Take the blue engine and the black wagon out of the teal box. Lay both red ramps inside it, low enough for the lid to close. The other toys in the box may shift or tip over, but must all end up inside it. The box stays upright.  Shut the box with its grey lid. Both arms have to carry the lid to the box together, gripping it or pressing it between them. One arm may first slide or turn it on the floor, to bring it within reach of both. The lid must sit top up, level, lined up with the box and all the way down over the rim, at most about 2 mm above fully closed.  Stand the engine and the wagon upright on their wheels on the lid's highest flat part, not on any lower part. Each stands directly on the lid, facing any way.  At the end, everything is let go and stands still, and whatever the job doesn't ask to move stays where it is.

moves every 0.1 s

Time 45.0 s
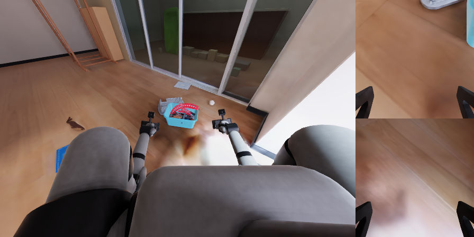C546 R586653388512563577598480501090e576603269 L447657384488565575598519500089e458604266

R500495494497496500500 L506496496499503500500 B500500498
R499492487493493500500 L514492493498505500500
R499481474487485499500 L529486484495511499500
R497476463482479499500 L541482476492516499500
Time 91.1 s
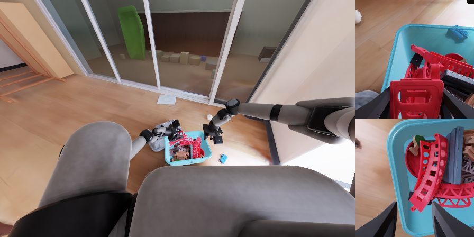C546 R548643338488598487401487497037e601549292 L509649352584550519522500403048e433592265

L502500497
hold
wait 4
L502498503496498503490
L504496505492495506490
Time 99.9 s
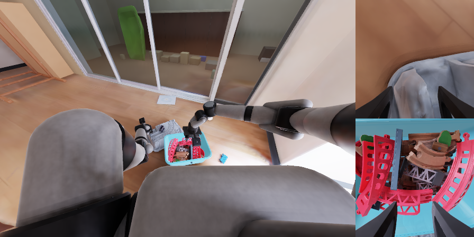C546 R519643335489599486401488488037e588556300 L435682384493582557593484534040e463592292

L499498502501500500460
L500499501500500500468
L501501499499500499480
L502502498499500499481
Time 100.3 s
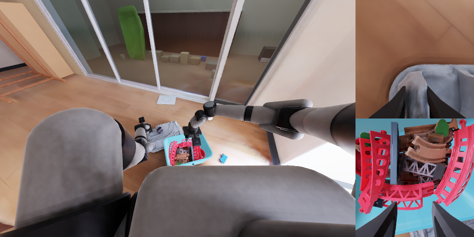C546 R519643335489599486401488488037e588556300 L434680386492581558593485533020e463591293

L502503498499500499481
L502501500500500499481
L502501498e501502498
hold
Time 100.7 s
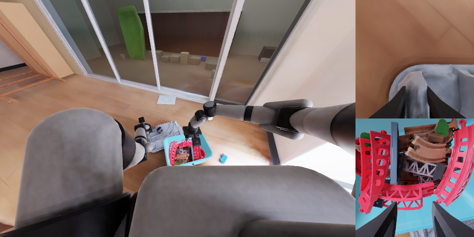C546 R519643335489599486401488488037e588556300 L434680386493581558593484533020e463591293

L502502498
hold
hold
hold
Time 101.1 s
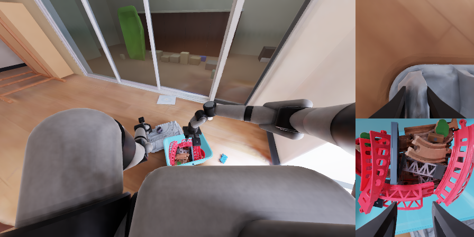C546 R519643335489599486401488488037e588556300 L433680385493581558593484533020e463591292

hold
R493503503502500500500 L497500499500497500490
R486507506504499499500 L494500497500494500490
R472513510508498498491 L492500496500492500490
R460516513512498497491 L492501495500492500490
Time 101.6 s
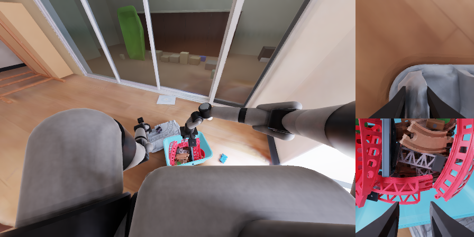C546 R516642337493600496401492488030e586555298 L436675383489581558591484539020e466586290

R453518513513497498488 L492501494500491500490
R453519513513497498493 L491501494500491500490
R456519514512498498491 L491501494500493500490
R457518512511497498495 L489499494500494500490
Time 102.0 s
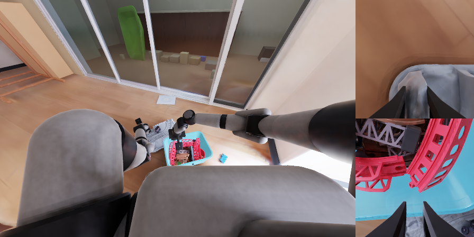C546 R502650343497599512401499485017e574562301 L433675381484581556587484547020e467587290

R467518510506498499500 L487501492500495500490
R476519508 L487501491500496500490
R485515509 L487501492500497500490
R490510510 L487501492499497500490
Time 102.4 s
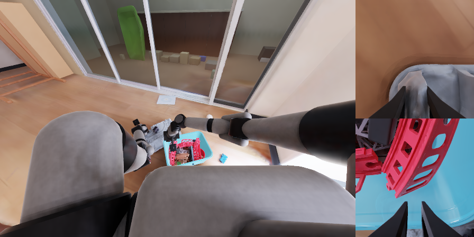C546 R490664349499599517401502483015e558571304 L425680381481581556584484551020e464594290

R492502510 L491500495
R493498509 L494500496
R496496511 L496499498e505500501
R498496513 L497501497e505500501
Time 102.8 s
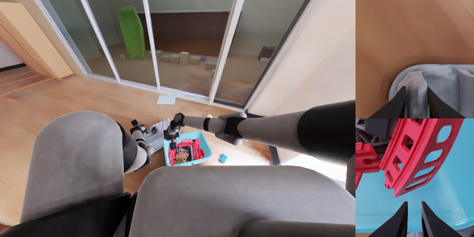C546 R489666353499599516402502483014e553571304 L421680379479581555583485553020e464594290

R499497512
R500496513 L503498502
R499495510 L501499501
R498495506
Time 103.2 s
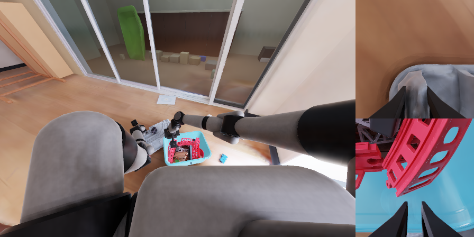C546 R490666356499599516401502483014e551570305 L421680379479581555583485553020e465594290

R498491499
R499486495 L501498502
R505478489498499501500 L501499502
R514476484494500501500
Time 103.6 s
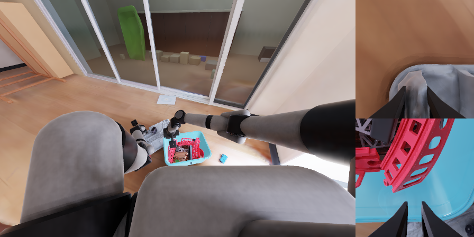C546 R489661352497599514402499482014e556569305 L422680379479581555583485553020e465594290

R522473481490500500513
R526471477487500500513
R524472478487499500514
R521474481489499501508
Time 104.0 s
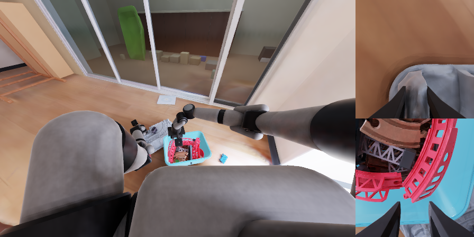C546 R498649342496600495402495483031e568564306 L422680379480581555583485553020e465594290

R514481488492500501507
R509487493495500500500
R504493497
R500494500 Le505500501
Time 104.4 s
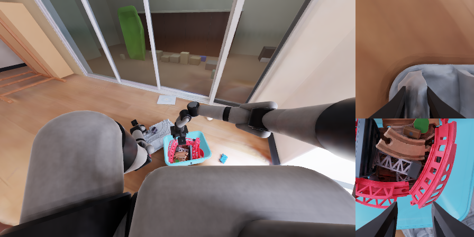C546 R501646339496599488401494485036e572561306 L422680379480581554583485553020e465594290

R499496500 Le505500501
R499496500
R499496500
R499496500
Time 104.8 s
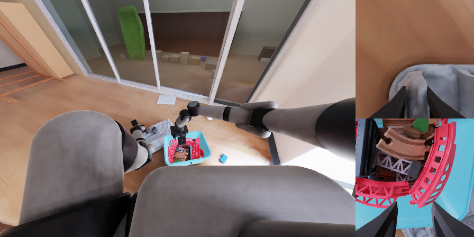C546 R501645339496599488401494484036e572561306 L422680379480581555583485553020e465593291

R499498501
hold
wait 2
B499501506
B498500511
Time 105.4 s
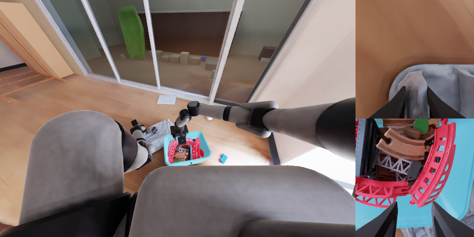C546 R501645339496599488402494483036e572561306 L422680379480581555583485553020e465593290

B497499516
L498500499 B496499517
L496499498 B495498518
L497499498 B495498518
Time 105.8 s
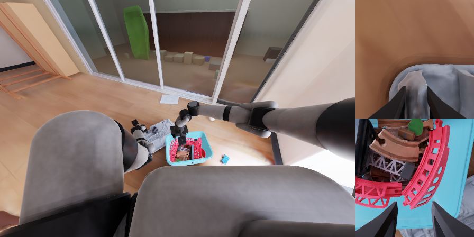C546 R504641333496599488402494483036e575557301 L425676374480581555583484554020e469589285

L497501498 B495498518
L498501498 B495498518
B496497518
B496497518
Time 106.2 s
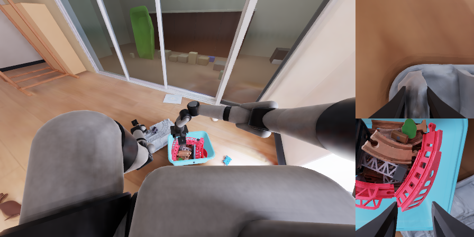C546 R504641334496599488402494483036e575557301 L425676374480581555583484554020e469590285

B496497518
B495497518
B495497518
B495497518
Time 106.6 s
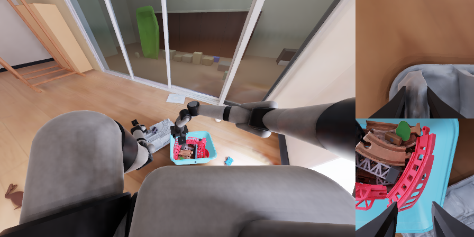C546 R499637339496599488401494484036e570553306 L420672380480581555583484553020e463585291

B495497519
B496497519
B496497518
B496497518
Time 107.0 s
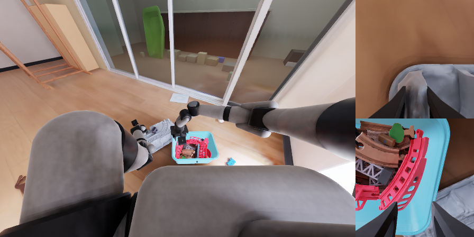C546 R502643337496599488401494485036e572559303 L423678379481581555584484552020e466592289

B495497518
B495496518
B493496518
B491495518
